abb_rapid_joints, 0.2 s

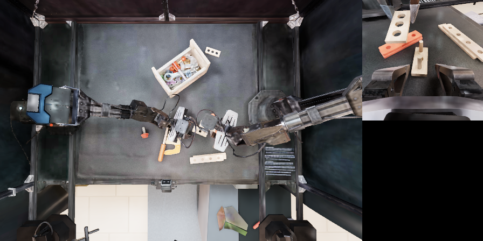R joints 25 -17 50 -20 43 60, -69 -196 77, 11 33 -94, -92 39 2, 26. L joints -2 35 15 38 -25 -28, -80 -124 13, -29 -82 -50, -94 33 1, 46. Camera -65 -60 817, 4 0 -100, 0 -100 0
T_ROB_R: MoveAbsJ [25.0,-16.6,49.7,-19.5,43.0,60.3], vmax, fine, tool0;
T_ROB_R: g_MoveTo 25.6;
T_ROB_L: MoveAbsJ [-2.0,35.4,15.1,38.2,-24.6,-27.8], vmax, fine, tool0;
T_ROB_L: g_MoveTo 45.6;

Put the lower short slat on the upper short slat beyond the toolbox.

T_ROB_R: MoveAbsJ [20.2,-22.8,54.9,-18.1,43.0,54.9], vmax, fine, tool0;
T_ROB_R: g_MoveTo 14.2;
T_ROB_L: MoveAbsJ [-1.8,35.5,14.9,37.6,-24.6,-27.5], vmax, fine, tool0;
T_ROB_L: g_MoveTo 47.0;
